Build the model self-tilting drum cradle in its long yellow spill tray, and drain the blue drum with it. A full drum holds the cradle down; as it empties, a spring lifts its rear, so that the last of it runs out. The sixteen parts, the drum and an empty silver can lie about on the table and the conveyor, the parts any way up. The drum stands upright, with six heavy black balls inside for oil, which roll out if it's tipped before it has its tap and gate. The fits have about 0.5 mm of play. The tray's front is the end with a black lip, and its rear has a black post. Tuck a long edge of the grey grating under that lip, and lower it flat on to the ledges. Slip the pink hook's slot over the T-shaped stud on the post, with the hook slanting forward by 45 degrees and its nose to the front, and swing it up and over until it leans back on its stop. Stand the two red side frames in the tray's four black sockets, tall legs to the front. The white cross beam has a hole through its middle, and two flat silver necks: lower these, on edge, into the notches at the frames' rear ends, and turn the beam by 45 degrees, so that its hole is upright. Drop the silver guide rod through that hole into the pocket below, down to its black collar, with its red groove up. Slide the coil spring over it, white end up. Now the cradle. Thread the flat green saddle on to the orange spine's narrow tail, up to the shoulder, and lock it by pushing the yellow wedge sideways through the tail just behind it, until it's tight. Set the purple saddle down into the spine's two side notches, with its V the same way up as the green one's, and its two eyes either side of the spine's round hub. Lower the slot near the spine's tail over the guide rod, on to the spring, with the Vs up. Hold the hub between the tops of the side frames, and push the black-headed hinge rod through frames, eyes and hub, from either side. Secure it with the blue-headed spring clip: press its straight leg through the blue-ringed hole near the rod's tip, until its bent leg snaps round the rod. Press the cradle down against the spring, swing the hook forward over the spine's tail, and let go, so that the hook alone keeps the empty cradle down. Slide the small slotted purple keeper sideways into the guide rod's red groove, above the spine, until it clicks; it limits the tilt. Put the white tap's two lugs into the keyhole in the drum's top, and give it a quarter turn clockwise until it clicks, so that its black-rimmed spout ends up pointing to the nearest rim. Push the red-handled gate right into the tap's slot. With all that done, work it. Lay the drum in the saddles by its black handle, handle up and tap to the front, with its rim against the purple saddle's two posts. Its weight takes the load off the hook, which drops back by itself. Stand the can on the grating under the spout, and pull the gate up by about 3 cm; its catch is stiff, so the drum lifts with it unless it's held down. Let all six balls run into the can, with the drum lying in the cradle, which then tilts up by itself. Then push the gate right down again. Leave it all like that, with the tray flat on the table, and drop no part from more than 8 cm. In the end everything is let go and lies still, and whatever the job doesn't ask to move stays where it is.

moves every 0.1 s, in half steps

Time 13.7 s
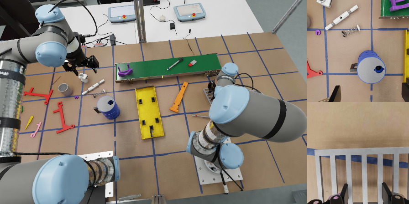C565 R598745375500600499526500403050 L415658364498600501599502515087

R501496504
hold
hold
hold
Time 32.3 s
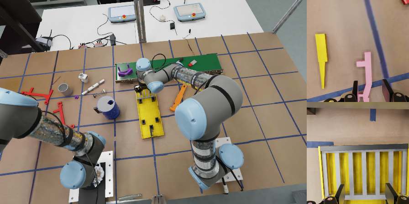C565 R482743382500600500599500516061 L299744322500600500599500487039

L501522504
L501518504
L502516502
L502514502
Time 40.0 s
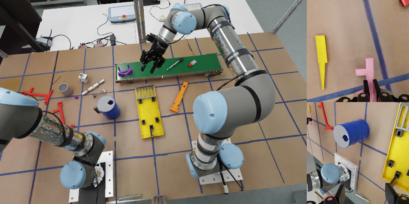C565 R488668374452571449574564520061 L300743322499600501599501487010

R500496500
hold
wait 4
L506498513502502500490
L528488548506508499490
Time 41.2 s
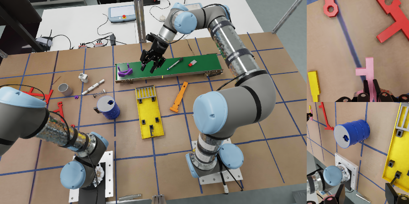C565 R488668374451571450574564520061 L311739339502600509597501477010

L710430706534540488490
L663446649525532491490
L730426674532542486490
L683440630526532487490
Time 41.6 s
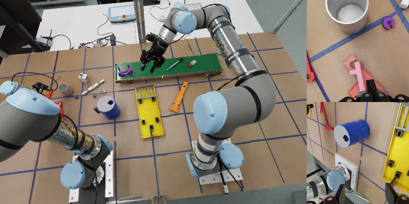C565 R488668374452571450574564520061 L334731360508598521593500462001

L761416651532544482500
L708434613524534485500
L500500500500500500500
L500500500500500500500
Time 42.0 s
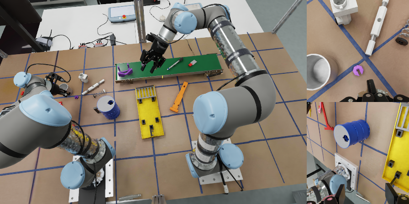C565 R488668374452571450574564520061 L354725373516595528588500452000

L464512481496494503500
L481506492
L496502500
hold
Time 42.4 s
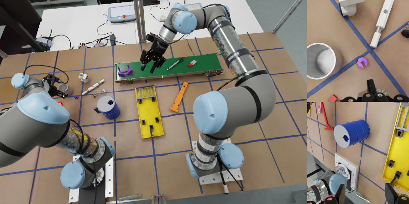C565 R488668374452571450574564520061 L351726371514595527588500453000

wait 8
L458516469490488503500
L370548395467458510500
L291572315443432517500
L310564329450438516500
L322556325450440516500
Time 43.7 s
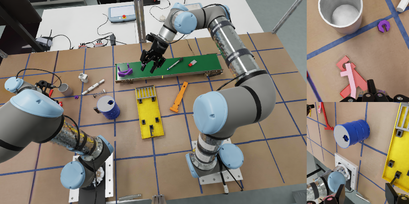C565 R488668374452571450574564520061 L332733356505599512596499473000

L382536376466460512500
L428522418479474507500
L460510453487486504500
L481504475494492501500
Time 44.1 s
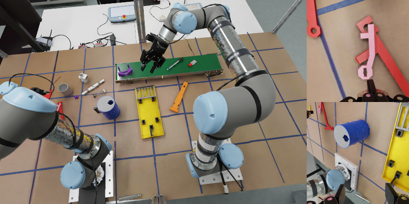C565 R488668374452571449574564520061 L321736344500600501599500486000

L491502489
L495500493
hold
hold
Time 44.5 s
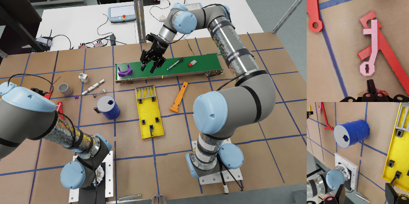C565 R488668374452571449574564520061 L320736343500600500599500487000

hold
hold
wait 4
L501510504500500500540
L501518506500500500540
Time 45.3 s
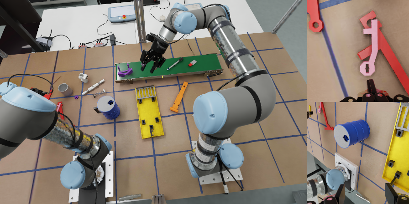C565 R488668374452571449574564520061 L320736343500600500599500487000

L501528508500500498540
L501534508500500498540
L501528504500500496540
L503528504500500496529
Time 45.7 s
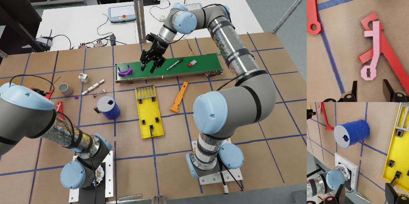C565 R488668374452571449574564520061 L320740344501600500599499487040

L503528504499500496516
L501526504498500498517
L501526504498500498509
L500522504
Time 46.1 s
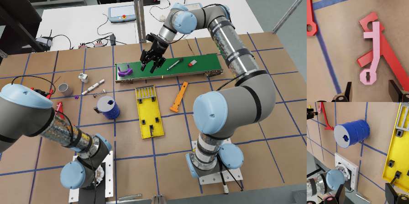C565 R488668374452571449574564520061 L321743344502600500599498487056

L500522504
L500520504
L500518502
L500518502
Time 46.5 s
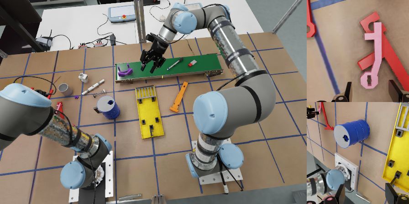C565 R488668374452571449574564520061 L320745345502600500599498487056

L502516500
L502516500
L502514498
L502514498
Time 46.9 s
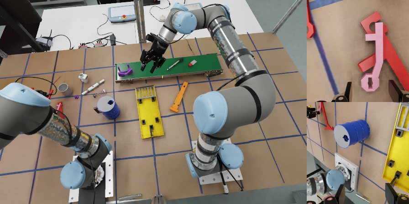C565 R488668374452571449574564520061 L320746345502600500599498487056

L502512498
L502512498
L502510498
L502510498
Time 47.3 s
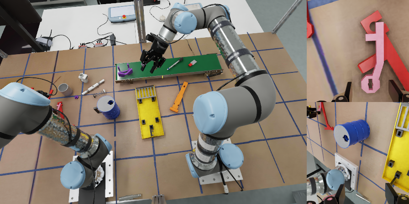C565 R488668374452571449574564520061 L320748345502600500599498487056

L502510498
L502510498
L502512498
L502512498
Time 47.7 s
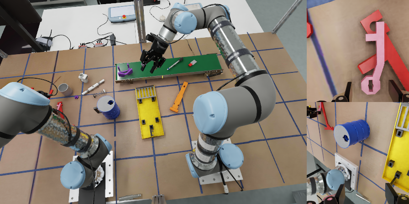C565 R488668374452571449574564520061 L320748345502600500599498487056

L502512500
L502510500
L502510500
L502508498
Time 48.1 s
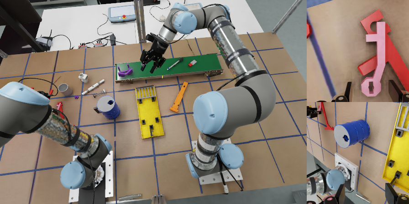C565 R488668374452571449574564520061 L320749345502600500599498487056

L502506498
L502504498
L502502498
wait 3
L500500498500500498460
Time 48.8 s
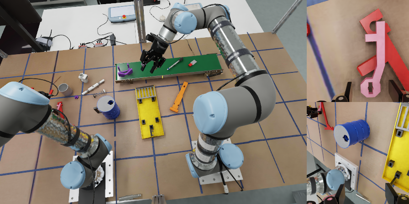C565 R488668374452571449574564520061 L321750345502600500599498487056

L500500500500500498460
L500500500500500498460
hold
L498498502500500500460
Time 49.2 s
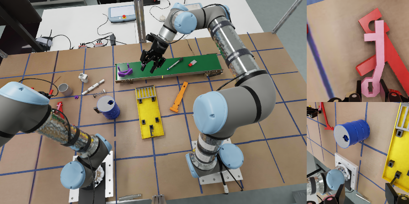C565 R488668374452571449574564520061 L321750345503600500599497487029

L498498502500500500471
L498500500500500500471
L498500500500500500471
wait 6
L500488500
L500476500
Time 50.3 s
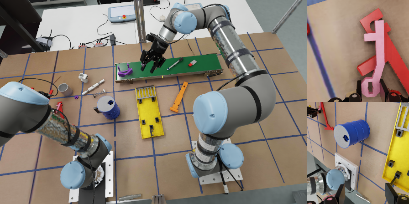C565 R488668374452571449574564520061 L321750345504600500599496487029

L500464500
L500454502
L500450502500500502490
L500456502
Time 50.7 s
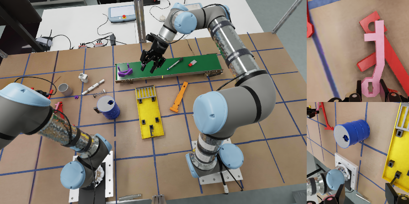C565 R488668374452571449574564520061 L321745345504600500599496487029

L500468502
L500478502
L500488500
L500492500
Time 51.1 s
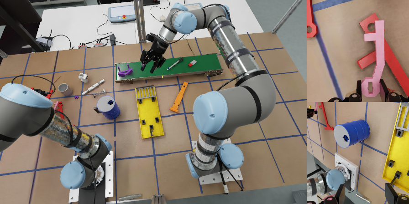C565 R488668374452571449574564520061 L321743345503600499599497487029

L500494500
L500496500
hold
hold
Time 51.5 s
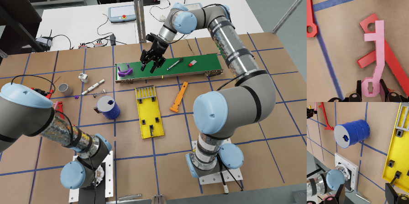C565 R488668374452571449574564520061 L321742345503600499599497487029

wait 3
L527492526506506499490
L600470587519522492490
L708436659536544484490
L696442645532542484490
L789414675543558477490
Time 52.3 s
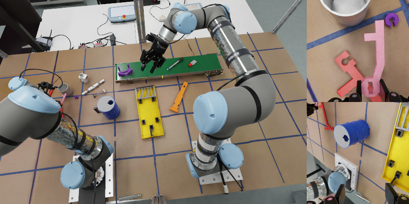C565 R488668374452571449574564520061 L338736359508599510596495474029

L728432627532546482490
L798408634539558475490
L730428593531544480490
L766416584533550476490
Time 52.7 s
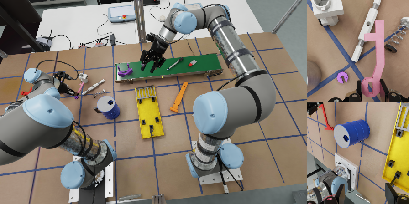C565 R488668374452571449574564520061 L369727376519596522588493453029

L697438555525536481490
L678444540520532482490
L620462523514522488490
L577476512507514493490
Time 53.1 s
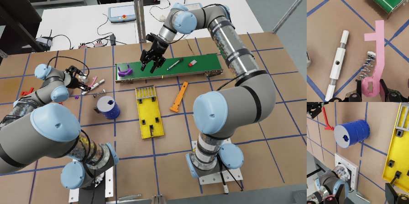C565 R488668374452571449574564520061 L390719382530592527580492441029

L544488505505508495490
L522496501
L512500500
L506500499
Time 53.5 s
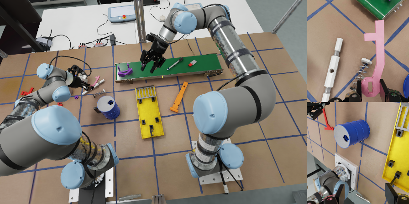C565 R488668374452571449574564520061 L394718382532591528578491438029

hold
hold
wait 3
L536488504502506498490
L630454510514524488490
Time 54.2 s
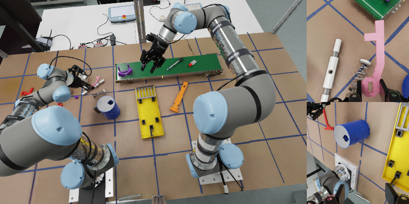C565 R488668374452571449574564520061 L396718382533590528578491438029

L759406504528548473490
L742412502525544475490
L694430498521536480490
L758402468526548471490
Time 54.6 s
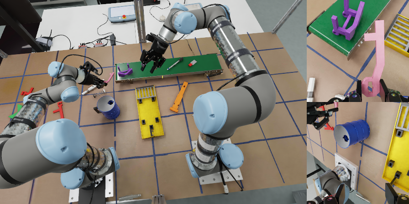C565 R488668374452571449574564520061 L420709383544585530566491426029

L699422468519538478490
L783384430526554467490
L721408439520542472490
L751390408522550467490
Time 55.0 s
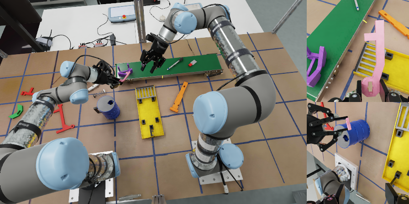C565 R488668374452571449574564520061 L451697377560575527549492413029

L685418426515538476490
L660426425513534477490
L607450447510524485490
L567468464505514491490
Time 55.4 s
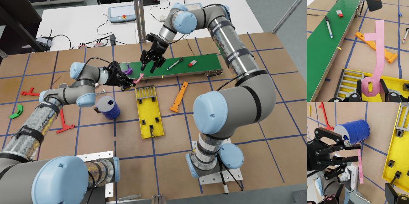C565 R488668374452571449574564520061 L471688369571567522535494406029

L537482478503508494490
L520492488
L509496495
L504498499
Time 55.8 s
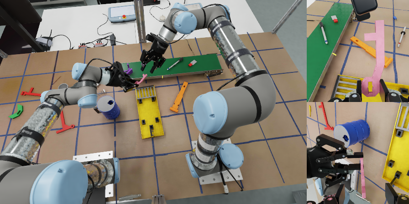C565 R488668374452571449574564520061 L475686367572566521532494406029

hold
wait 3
R508488499
R522468499
R531458498
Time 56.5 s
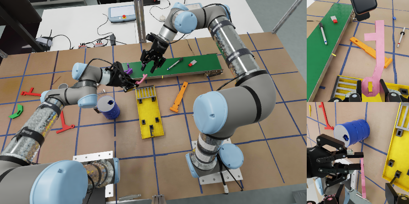C565 R489667374452571449574564520061 L475686367573566520532494406029

R529462498
R520472499
R512482500
R506490499
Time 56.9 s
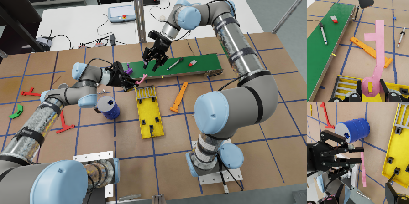C565 R491663374452571449574564520061 L475686367573566520532494406029

R504494500
R502496500
R502496500
hold
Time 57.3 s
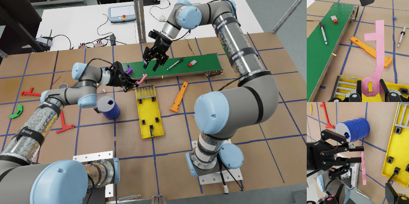C565 R492663374452571449574564520061 L475686367573566521532494406029

hold
hold
hold
hold
R496506498500498500465
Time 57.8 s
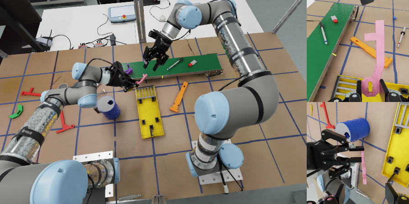C565 R492663374452571449574564520061 L475686367573566521532494406029

R495508495500498500465
R493512493502498502465
R491516491
R489518489502498502479
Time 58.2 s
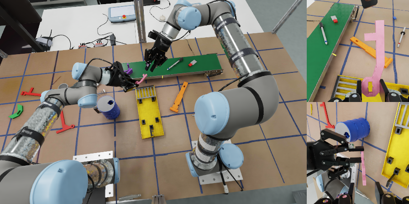C565 R491664374452571450573565521030 L475686367573566521532494406029

R487518488500498502493
R487518488
R487518488
R487518488
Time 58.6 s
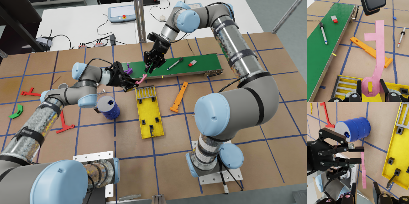C565 R490666372451571449573565522027 L475686367573566521532494406029

R491514491
R491514491
R491512491
R491512491
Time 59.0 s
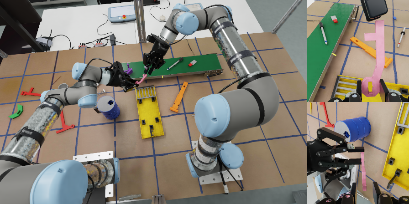C565 R489667371451571449573565522027 L475686367573566521532494406029

R491512491
R491510493
R493510493
R493508493
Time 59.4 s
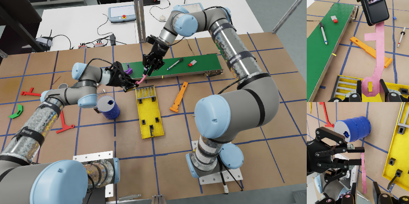C565 R488668371451571449573565522027 L475686367573566521532494406029

R495508493
R495508493
R495508495
R495508495
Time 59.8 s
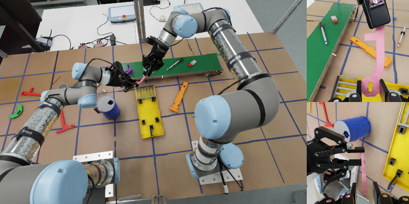C565 R488669370451571449573565522027 L475686367573566521532494406029

R495508495
R495508495
R495508493
R493508493
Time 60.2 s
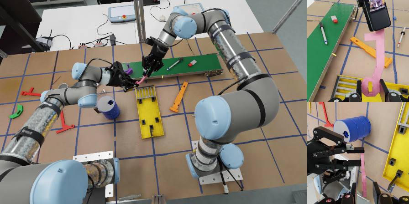C565 R487670370451571449573565522027 L475686367573566521532494406029

R493506493
R493506493
R495506495
R496504498
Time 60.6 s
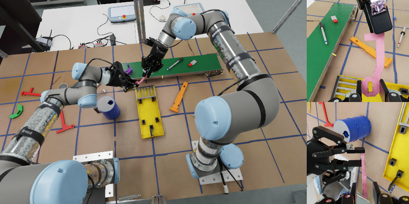C565 R487670369451571449573565522026 L475686367573566521532494406029

R498504498
hold
hold
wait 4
R500500500502500500474
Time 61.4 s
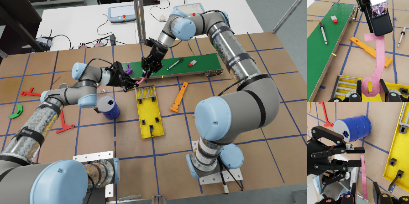C565 R486671369451571449573565522026 L475686367573566521532494406029

R500500500502500500474
R500500500502500500474
hold
R500500500500500500488
